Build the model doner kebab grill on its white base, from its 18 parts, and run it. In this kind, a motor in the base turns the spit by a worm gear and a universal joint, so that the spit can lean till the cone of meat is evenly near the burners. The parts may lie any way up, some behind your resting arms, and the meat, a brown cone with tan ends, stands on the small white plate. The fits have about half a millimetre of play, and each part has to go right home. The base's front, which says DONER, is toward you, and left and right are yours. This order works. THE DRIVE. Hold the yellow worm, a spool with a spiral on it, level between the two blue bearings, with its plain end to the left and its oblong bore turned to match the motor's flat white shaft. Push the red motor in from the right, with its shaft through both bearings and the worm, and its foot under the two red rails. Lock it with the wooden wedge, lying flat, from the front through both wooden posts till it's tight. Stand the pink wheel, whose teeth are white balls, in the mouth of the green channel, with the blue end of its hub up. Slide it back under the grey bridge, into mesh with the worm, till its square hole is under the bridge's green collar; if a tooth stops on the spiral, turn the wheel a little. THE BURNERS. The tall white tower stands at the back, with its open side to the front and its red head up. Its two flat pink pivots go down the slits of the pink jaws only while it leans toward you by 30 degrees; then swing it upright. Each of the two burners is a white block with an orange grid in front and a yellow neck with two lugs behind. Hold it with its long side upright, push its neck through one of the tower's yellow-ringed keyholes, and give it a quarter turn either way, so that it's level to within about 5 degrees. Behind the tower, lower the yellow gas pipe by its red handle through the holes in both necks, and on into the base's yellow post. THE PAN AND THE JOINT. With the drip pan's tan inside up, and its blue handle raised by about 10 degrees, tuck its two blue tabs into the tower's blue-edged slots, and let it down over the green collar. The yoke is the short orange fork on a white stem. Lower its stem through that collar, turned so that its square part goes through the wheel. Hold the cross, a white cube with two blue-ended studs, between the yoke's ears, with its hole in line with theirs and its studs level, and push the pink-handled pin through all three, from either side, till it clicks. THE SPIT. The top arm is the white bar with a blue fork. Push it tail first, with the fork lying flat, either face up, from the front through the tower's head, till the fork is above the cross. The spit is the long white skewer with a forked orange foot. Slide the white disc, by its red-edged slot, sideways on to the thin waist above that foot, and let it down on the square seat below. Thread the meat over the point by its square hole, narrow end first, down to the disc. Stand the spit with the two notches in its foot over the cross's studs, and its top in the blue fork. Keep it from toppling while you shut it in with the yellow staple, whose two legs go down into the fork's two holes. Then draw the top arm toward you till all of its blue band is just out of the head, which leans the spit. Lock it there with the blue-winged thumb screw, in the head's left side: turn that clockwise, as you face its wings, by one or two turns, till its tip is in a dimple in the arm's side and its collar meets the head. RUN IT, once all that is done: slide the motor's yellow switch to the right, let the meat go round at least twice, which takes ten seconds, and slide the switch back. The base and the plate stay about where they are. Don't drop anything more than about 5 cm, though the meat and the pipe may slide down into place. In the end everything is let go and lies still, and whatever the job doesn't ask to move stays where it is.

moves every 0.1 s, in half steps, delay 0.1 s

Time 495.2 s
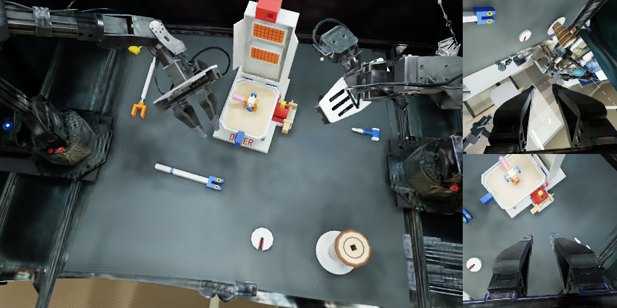C567 R550642339475589538578496562025 L490648322550551430582445518023

R552522474497460503500 L471474457524542484500
R551526475499462504500 L472482461525542485500
R546530474499464504500 L480494467523542488500
R544534475501464504500 L489502472524542490500
R535534478501468504500 L497514478523544494500
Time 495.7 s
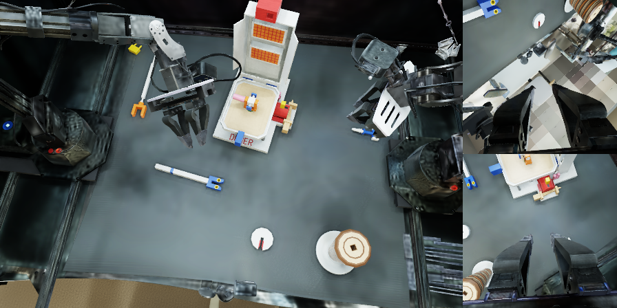C567 R564643334458586529556499583025 L484646314532560427577438484023

R529534480503472503500 L503522482522544497500
R514528485500482500500 L505526484521544499500
R499522492499492496500 L506528485521544499500
R492520496497498492500 L509530489521544499500
R489516497498500494500 L507530489521546499500
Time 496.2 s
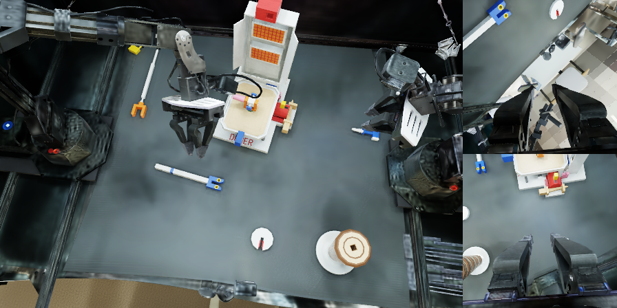C567 R570646331450583524543500590025 L483652311509571430567444452023

R489518497497498492500 L508530493521544499500
R491518497497498492500 L508530493521544499500
R493514498498500494500 L511530494521544499500
R496506499 L511532496521546499500
R496504499 L512532498521544499500
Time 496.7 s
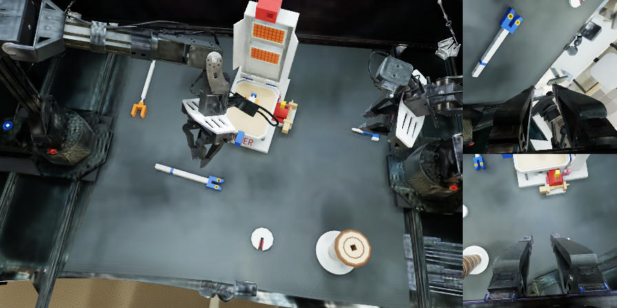C567 R569648331452584523542499591025 L484660310486580442549455425023

L513530500521544499500
L515530499522544501500
L516530499522544501500
L517530501522544501500
L519528500522544501500
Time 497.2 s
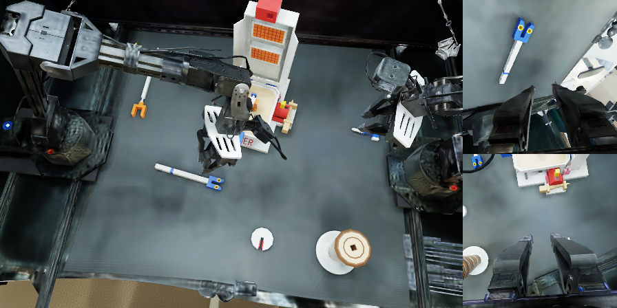C567 R569648331452585523543499590025 L485668311467587462523469408023

L521526499522544503500
L522526501522542503500
L521528499522542503500
L521526499522540503500
L523526499522540503500
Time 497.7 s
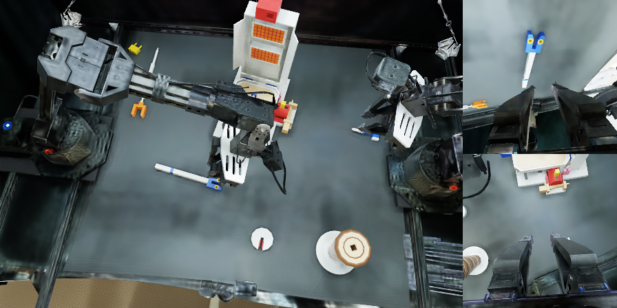C567 R569648331452585523543499590025 L488676312454588488495484401023

L522522497522538503500
L518510496515526499500
L509508497508514497500
L504506499503508495500
L502508499503506495500
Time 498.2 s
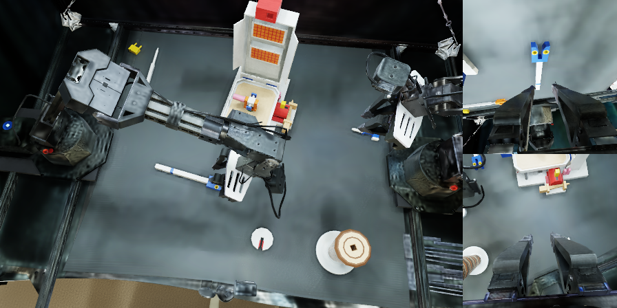C567 R569648331452585523543499590025 L490682311450586507476494403023

L498510501503504497500
L496508499
L497508497501506497500
L497508499503506497500
L495508497503506497500
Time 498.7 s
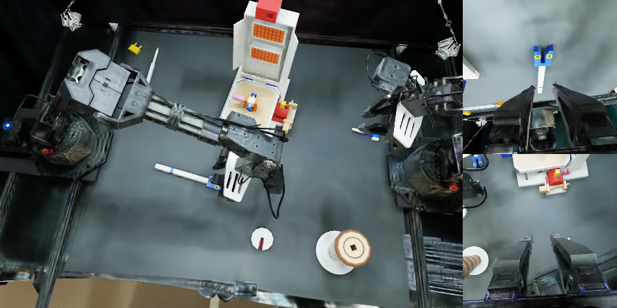C567 R569648331452585523543499590025 L489684312450586509475495403023

L497504497
hold
L501494496
L501494497
L501494496
L501494496
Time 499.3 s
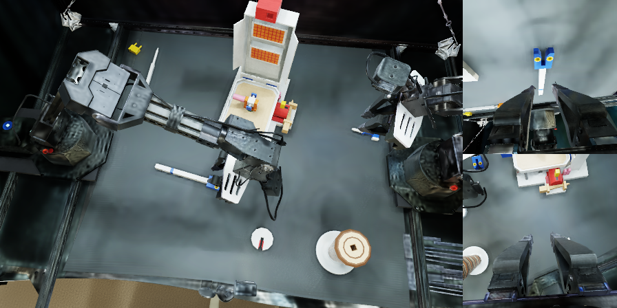C567 R569648331452585523543499590025 L488686312451586510474496404023

L501494497
L502494499
L503494501
L503494501
L502494499
L501496502
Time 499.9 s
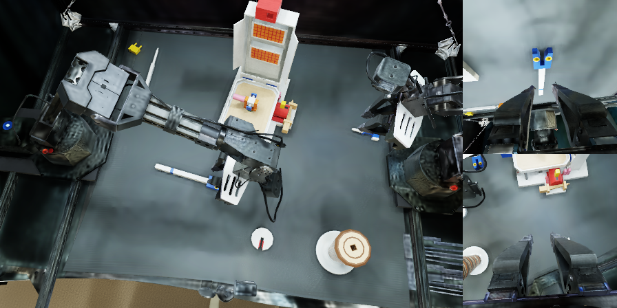C567 R569648331452585523543499590025 L488686312451587511473497404023

hold
hold
hold
L491518503501500502513
L482536502503500501513
L480540503503500501507
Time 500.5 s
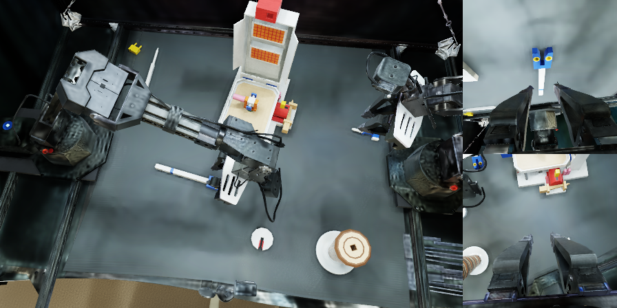C567 R569648331452585523543499590025 L488687312451587511472497404031

L482536504
L484528501
L490518501
L491514499
L490514501
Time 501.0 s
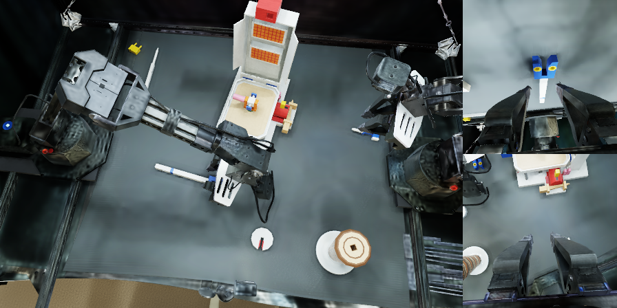C567 R569648331452585523543499590025 L484693313451587512472497404035

L490514501
L491514499
L491514499
L491516499
L493512498
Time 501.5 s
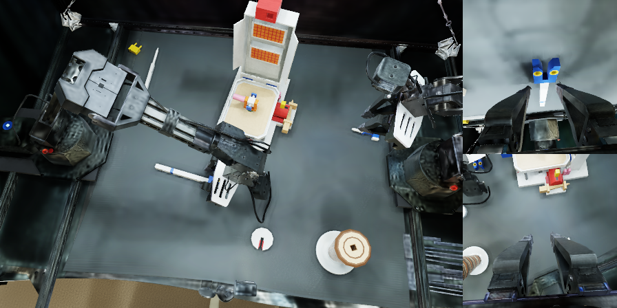C567 R569648331452585523543499590025 L483696313451587512472497404035

L495506497
L497502499
L497504499
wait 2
L498502501501500502464
L498502501501500502464
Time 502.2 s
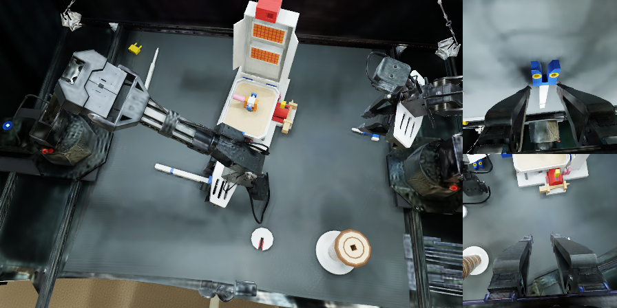C567 R569648331452585523543499590025 L482697313451587512472497404028

L500502500503500501479
L500500500502500499489
L500502500500500500489
L499502498500500500489
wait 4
L506468500497506499490
L513436502495510497490
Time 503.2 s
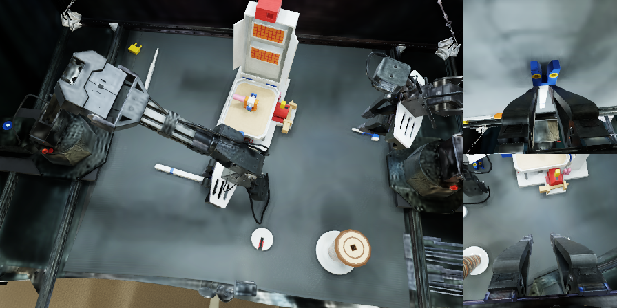C567 R569648331452585523543499590025 L482697313451586513472498404011

L528422509493522492490
L539428514492530488490
L540438518491536486490
L541438520491538486490
L541438522491540486490
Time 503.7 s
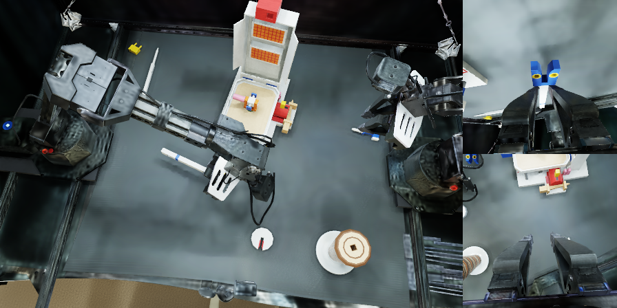C567 R569648331452585523543499590025 L486685316457588517453494412011

L539438523492542488490
L540438525494542489490
L539436523496540489490
L538434525496540489490
L537430523496542489490
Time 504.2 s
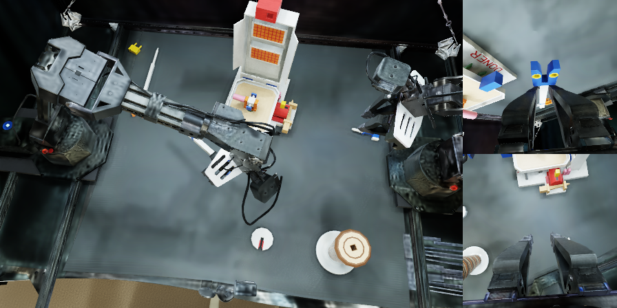C567 R569648331452585523543499590025 L493675321468591525428493431011

L537428523498542488490
L537424523498542488490
L535422524501542489490
L534420525501542491490
L530418526503542491490
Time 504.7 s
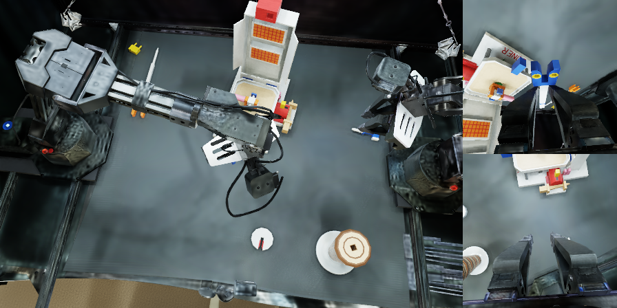C567 R569648331452585523543499590025 L499663326481593532409496459011

L530416526503542491490
L528412527506540492490
L523412526506540494490
L520410527506540494490
L518406528508540493490
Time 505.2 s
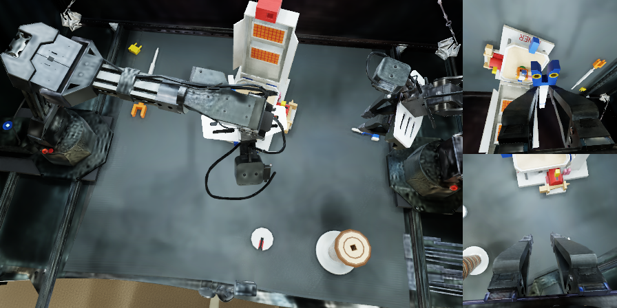C567 R569648331452585523543499590025 L504648331494592539400498491011

L515406533511540494490
L513408534511538496490
L511408534511536496490
L507410534511534496490
L508436535509522497490
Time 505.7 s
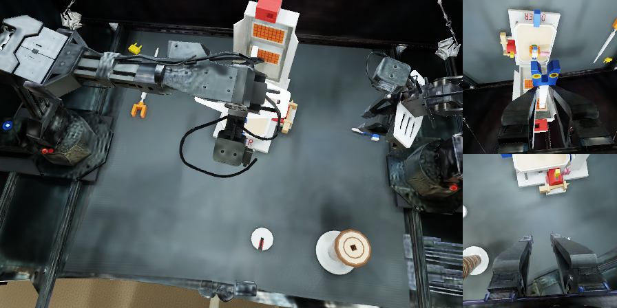C567 R569648331452585523543499590025 L507631336507588546403496523011

L508462535505510496490
L507478534
L506482532
L508482529
L510482528501502496490
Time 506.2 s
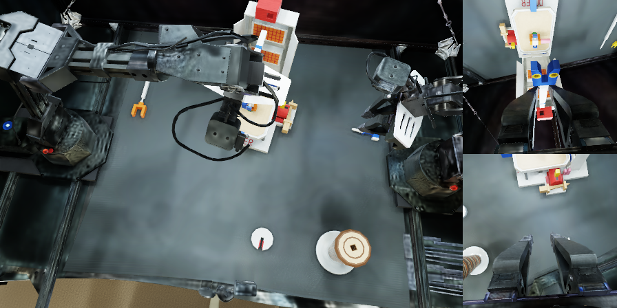C567 R569648331452585523543499590025 L507627341510587548405495530011

L508482529
L506484523
L504484520
L502484512
L504484511
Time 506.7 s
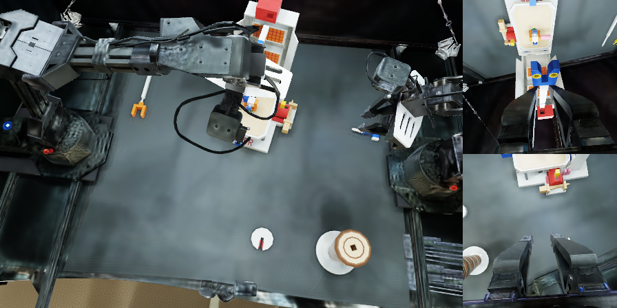C567 R569648331452585523543499590025 L508626344511587548405495531011

L504486511
L501486510
L500492506
L501496502
hold
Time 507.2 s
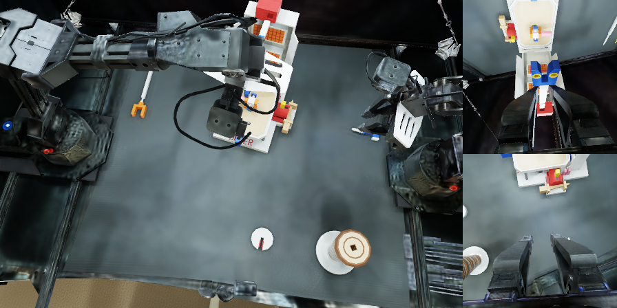C567 R569648331452585523543499590025 L508624345512587548405496530011

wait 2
L504500505502500499508
L503502509
L505500515499500498500
L505500515
L502500512
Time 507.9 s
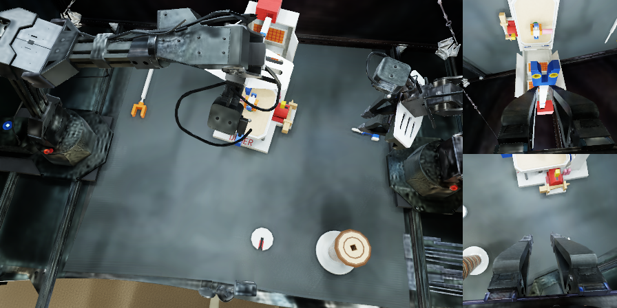C567 R569648331452585523543499590025 L509624347513586549405497531012

L499500504
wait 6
L500504500
L501502504
L503502508
L503502509
L504502511
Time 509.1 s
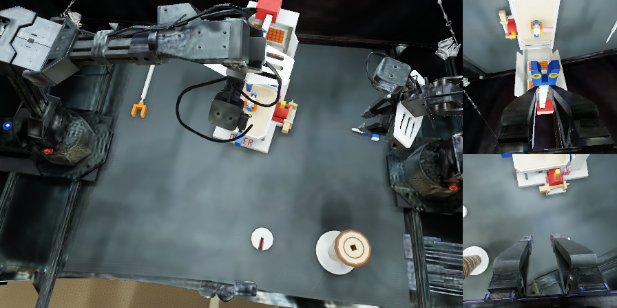C567 R569648331452585523543499590025 L510624348514587548405498531012

L504502511
L506504511
L505502509
L505502509
L506502511
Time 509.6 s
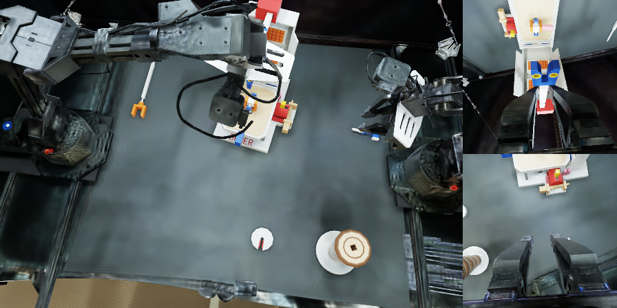C567 R569648331452585523543499590025 L510624350514587548405498531012

L506500513
L506502513
L506504513
L506504511
L505502509
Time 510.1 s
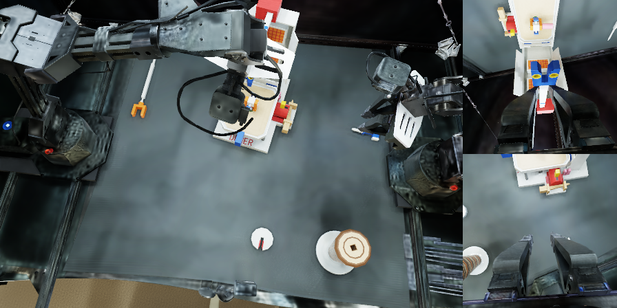C567 R569648331452585523543499590025 L510624351514587548405498532012

L506504506
L504504507
L504506507502498499508
L504506505
L503504503
L500506500
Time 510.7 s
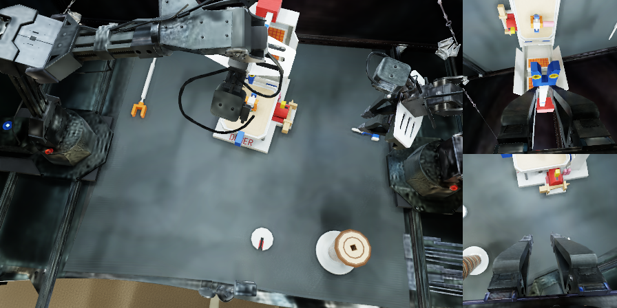C567 R569648331452585523543499590025 L511623352514586548405498531012

L502504499
L499504498
hold
hold
hold
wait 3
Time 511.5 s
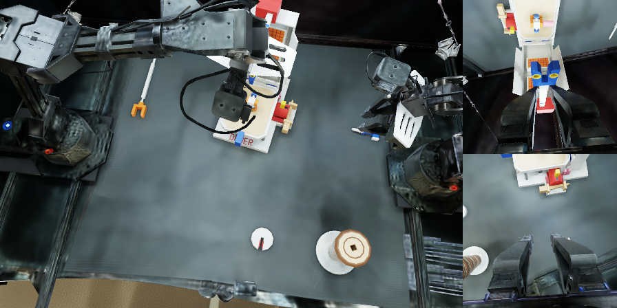C567 R569648331452585523543499590025 L511624352514586548405498531012

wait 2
L501500504
L503498509
L505498515
L506500519
L507498521
L508496523
L508494525
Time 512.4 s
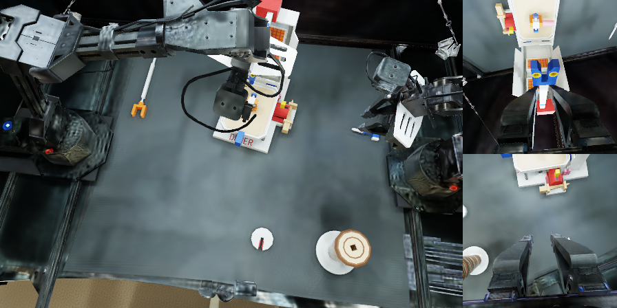C567 R569648331452585523543499590025 L511625353513587548405497531012

L508492531
L508492529
L506490530
L506492530
L504490530
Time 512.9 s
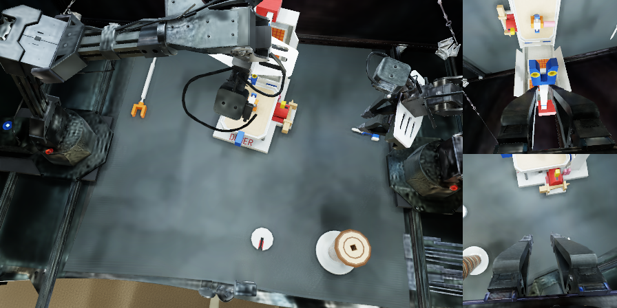C567 R569648331452585523543499590025 L512625353514587547405497532012

L504492530
L504492530
L501492529
L502492531
L501492529
L503490535
L503490539
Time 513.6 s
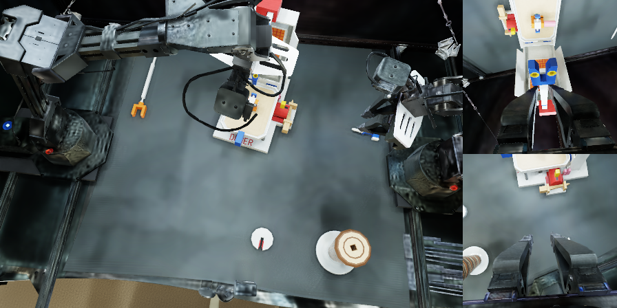C567 R569648331452585523543499590025 L512625353514587547406497533012

L504490543
L505492547
L505494553504494499500
L500500500500500500500
L500500500
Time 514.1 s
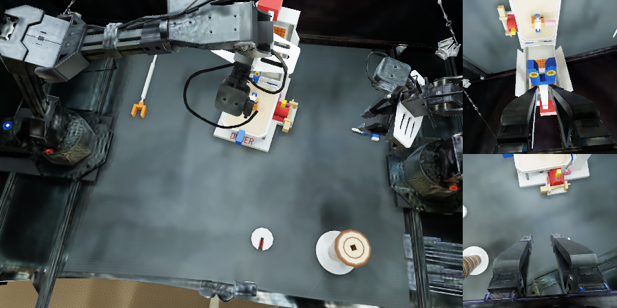C567 R569648331452585523543499590025 L513625354514587546406497534012

L498498501
L498500501500500500509
hold
L500498506
L502498512
L501498515
L501498515
L500498513
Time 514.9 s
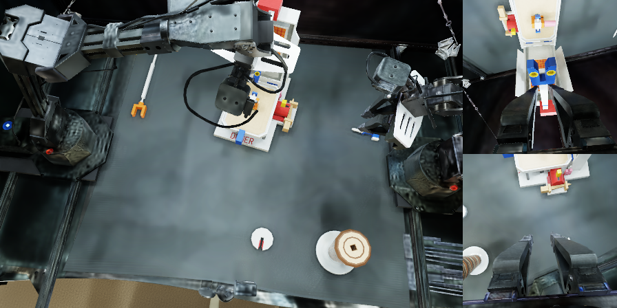C567 R569648331452585523543499590025 L513625354514588546406497534012

L500498513
L502498512
L503498514
L502498512
L500498513
L500498513
L500498513500498500514
L500498513500498500511
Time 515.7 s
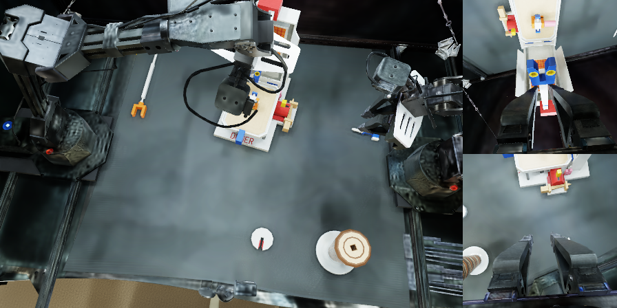C567 R569648331452585523543499590025 L513625355514588546406497534015

L502498506500500500506
L503496489
L502496487
L501498485
L502498487
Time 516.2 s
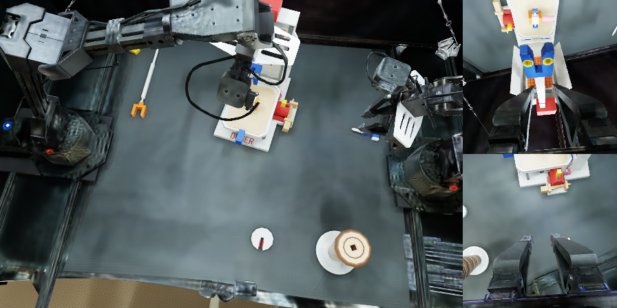C567 R569648331452585523543499590025 L513625358513587547405497532023

L501498491
hold
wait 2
L496496493502498499500
L494494487
L492490484503496497500
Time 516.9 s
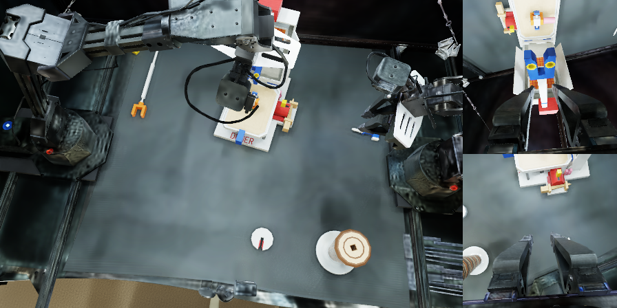C567 R569648331452585523543499590025 L513625356514587547406497534023

L492488488503496495500
L490488489503496495500
L487486492503494495500
L487486492501496496500
L490492495
